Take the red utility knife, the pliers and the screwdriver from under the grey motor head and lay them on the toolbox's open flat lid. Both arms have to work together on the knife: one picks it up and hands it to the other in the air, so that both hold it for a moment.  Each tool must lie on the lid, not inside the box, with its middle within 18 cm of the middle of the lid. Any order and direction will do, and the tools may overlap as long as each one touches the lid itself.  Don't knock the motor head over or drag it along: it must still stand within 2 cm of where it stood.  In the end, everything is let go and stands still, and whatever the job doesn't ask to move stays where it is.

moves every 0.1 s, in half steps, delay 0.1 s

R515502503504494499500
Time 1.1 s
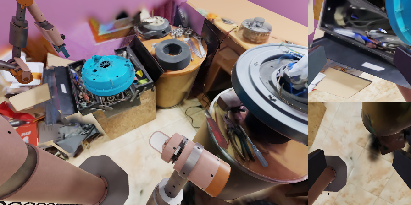C554 R520632287514596524582503442078e495632232 L373629426504600500578497437078e334618389

R526506508507488500500
R550510509513482497500
R568514513518476497500
R583516512520474497500
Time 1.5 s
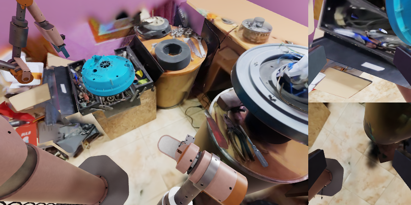C554 R528633290513593533588504453078e496632226 L373629426504600500578497437078e334618389

R587518514523472497500
R589518515523470497500
R592520515523470497500
R593520517523470497500
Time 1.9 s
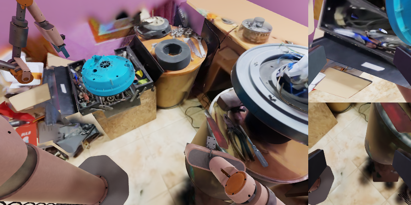C554 R547636293507586551597506476078e500631216 L373629426504600500578497437078e334618389

R592520518523470497500
R591520516523470497500
R592516518524470499500
R581514516520472500500
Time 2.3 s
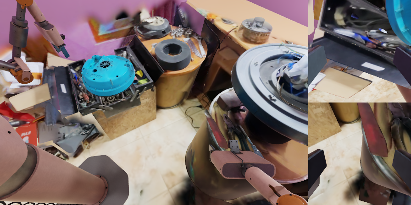C554 R566641296497576565600503501078e507627213 L373629426504600500578497437078e334618389

R571512516519476498500
R551508514516484501500
R533504510510490503500
R513504507504494502500
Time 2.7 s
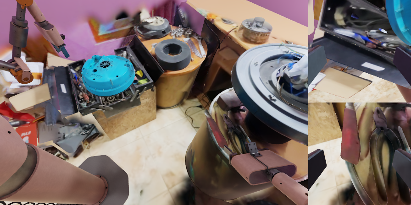C554 R580643298488568572599500517078e516621216 L373629426504600500578497437078e334618389

R499500506
R494500505
R494500505
R495500506
R495500506
R495500504
R497500502
hold
R497500502
R495500504
R495500504
hold
R488506514496500501479
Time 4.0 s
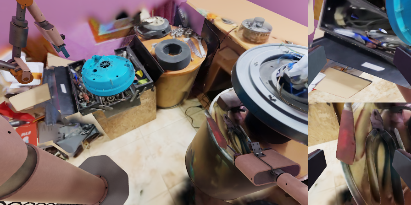C554 R582643299487567573598500518078e518620217 L373629426504600500578497437078e334618389

R478512524492500499479
R464518542485498497495
R454524555479500496500
R460528553485498497500
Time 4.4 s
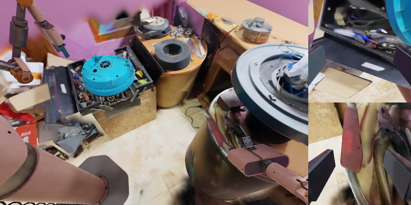C554 R577646305488573567599501517057e516621220 L373629426504600500578497437078e334618389

R470532540490498497500
R484532525
R491530515
R495528509
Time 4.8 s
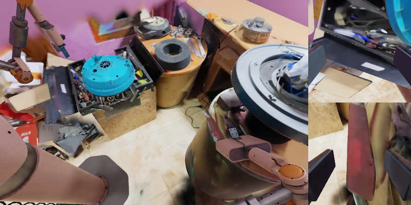C554 R572652312489577562598500517057e513622225 L373629426504600500578497437078e334618389

R496528508
R497526510
R496524508
R496514505
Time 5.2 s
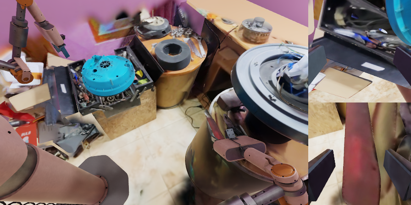C554 R572657313489577562598500517057e512623226 L373629426504600500578497437078e334618389

R497506502
R498500501500500500460
R500500500500500500460
R500500500500500500460
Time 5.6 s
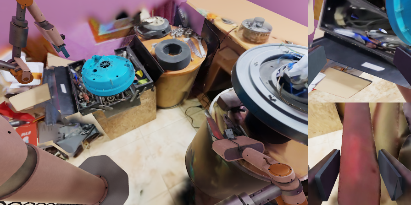C554 R572658314489577562598500517042e512624226 L373629426504600500578497437078e334618389

R498500501500500500460
R500500500500500500460
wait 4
R501482494 L513496487
R502464486 L528494474
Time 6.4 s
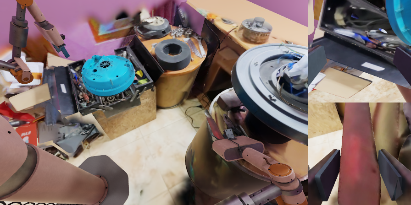C554 R571658314489577562598500517042e512624226 L373629426504600500578497437078e335618388

R488436484 L551490451500500500482
R477412480 L567484433500498500482
R435434497 L582482422497496500500
R398462515 L587482416497492500500e560488469
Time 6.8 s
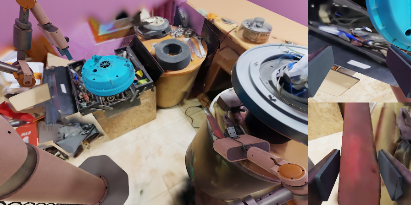C554 R567645311489578562599501517042e512624225 L384626416504600500579497439061e344617383

R380478524499496498490 L590484413496486501500e558484471
R377482527 L589484412495482504500
R377486527 L589486412494474502500
R374486529502496499490 L592486409492470503500e561476461
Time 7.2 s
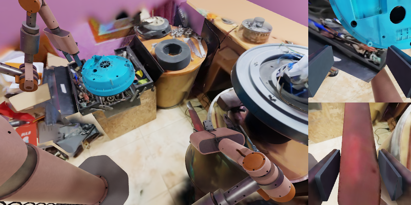C554 R543640315489578562599501517042e501630225 L402623398503600497587496451061e357614376

R378484528 L589488412492466503500e534470502
R375484528 L587488413492468503500
R377484527 L584490415490468503500
R374484529 L585490417491464505500e525450536
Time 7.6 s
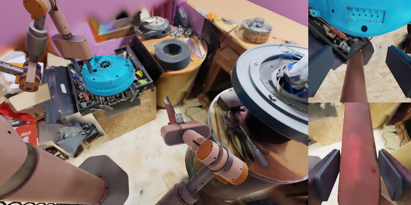C554 R518637321488578562598501518042e489635228 L421621380502600492598496479061e367608373

R376484529500496500490 L583490418491464505500e526440541
R375484528 L582490419492466503500
R375482528 L575490427492468503500
R375482528 L567490433494472505500e527424535
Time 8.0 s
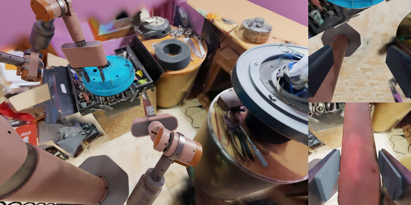C554 R493634326488578561598501519042e476638233 L439619363503599485600498508061e372597379

R374484529502496499490 L547492453497480502500e520434533
R375484528 L531496474498486501500
R385484525e471498522 L516500488498494501500
R399486522e487496520 L505500496e499476518
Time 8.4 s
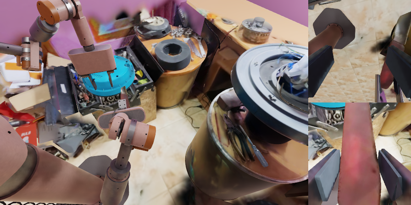C554 R467631332487578561598501519042e465638238 L448617354504598482598500522061e376586384

R427490516500494497490 Le495474526
R449492512
R475494507
R490498503e514500502
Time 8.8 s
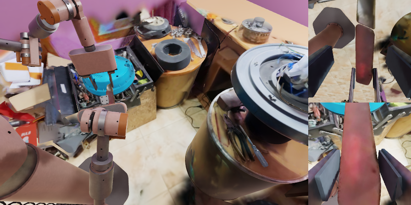C554 R454629335486578561598500521042e462638241 L449617354504598482598500522061e376583386

Re519500498
hold
hold
hold
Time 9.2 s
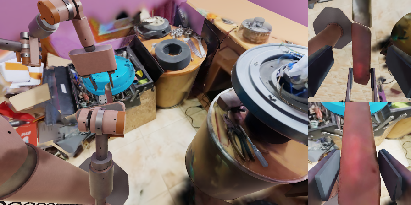C554 R453629335486578561598500521042e463638242 L449617354504598482598500522061e376584386

hold
L502516493
L506532485
L507550480497502500500
L509562478
L503552485
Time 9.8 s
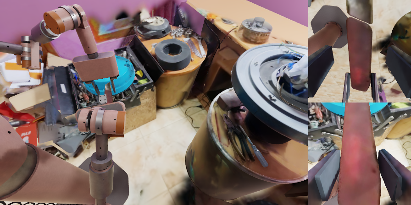C554 R453629335486578561598500522042e463638242 L450625351504598481598500522061e375587385

L500536490
L501518494
L500504497
L500500500500500500460
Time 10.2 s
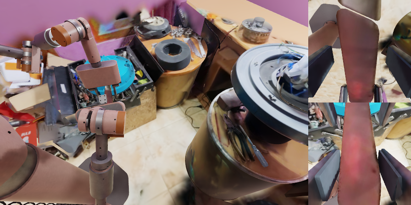C554 R453629335486578561598500522042e463638242 L450631349504598481598500522061e374590383

L500500500500500500460
L500500500500500500460
L500500500500500500465
L500502500500500500465
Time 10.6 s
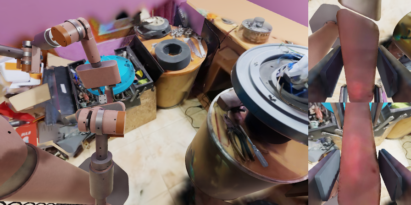C554 R453629335486578561598500522042e463638242 L450631349504598481598500522036e374590383

L500500500500500500465
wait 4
R500500500500500500520
R500500500500500500520
R500500500501500502516
hold
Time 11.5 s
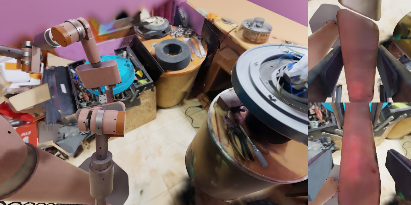C554 R453629336486578562598500522061e463638242 L450631349504598481598500522036e374590383

hold
hold
R503482488
R506464478
R533458464e552490515 L483502511
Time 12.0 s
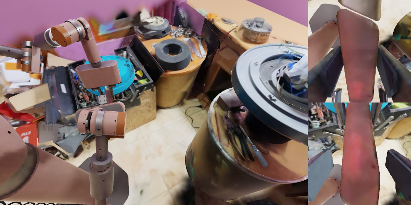C554 R453627334486578561598501522061e465638242 L450631349504598481598500522036e374591384

R562460452502500496500e575490503 L464502522500498500490
R597486456504498492500 L436502539500494500490
R618510463505498494500 L416502552500492500490
R626520461505500496500 L400504564500492500490
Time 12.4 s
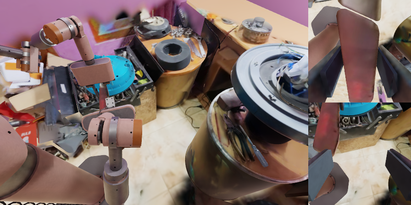C554 R467621325487576563597497524061e477636239 L441632355504598482597500524036e366595389

R627522458505500496500 L392504570500492500490
R627522458504500495500 L390504570501492502490e406550529
R628524457504500495500 L388504571503490500490e405550520
R628522460505500496500 L388504568500490500490
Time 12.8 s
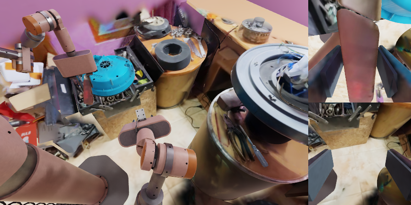C554 R493625317489574566596492526061e487636222 L419632369505598482595501530036e348603398

R625522459502500496500 L390504570500490500490
R627522458502500496500 L388504571500490500490
R625522459505500496500 L388504568500492500490
R625522459505500496500 L390506570500492500490e389514510
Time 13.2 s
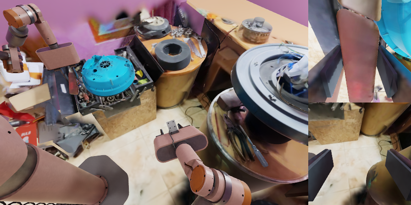C554 R519629310490573568595487528061e495633209 L396633383506598483593500536036e325608403

R624522458505500496500 L390508574503490500490e387510504
R622520459505500496500 L397514576501490502490
R625522459505500496500 L398522581501492502490
R625522459503500498500 L403532587500492500490
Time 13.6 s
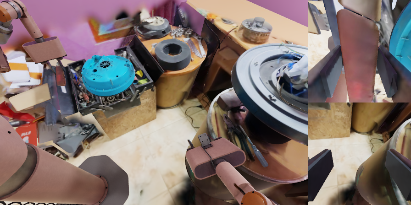C554 R544634301492570571594482529061e502629202 L374635398507598484591500541036e302608405

R624520461503500498500 L408538591500494500490
R626518461505498496500 L416544595
R624520461505500496500 L422550593e433492481
R624520461505500496500 L431550588500494503490e452496484
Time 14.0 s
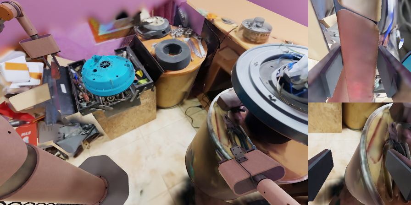C554 R570638293493568573593478530061e511623201 L356643417508598484591499542036e281605403

R622518462505500496500 L441548581500494503490
R625516462505500496500 L458536560
R624520461505500496500 L472524539
R613518463504500499500 L486512518
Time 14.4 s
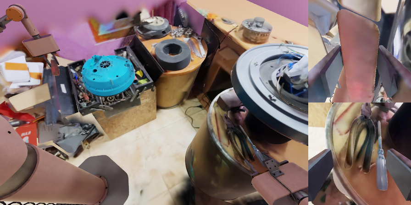C554 R596642285495566575591472531061e523613204 L346652431507598484590501544036e274604401

R602512469504500499500 L496504505
R576508477
R552504485503500500500
R525502493
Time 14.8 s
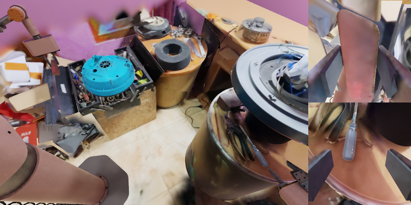C554 R614645279495564576590470531061e535600209 L345653433507598484590501544036e274603401

R506498498
hold
hold
hold
R496504505495504504475 L500514500
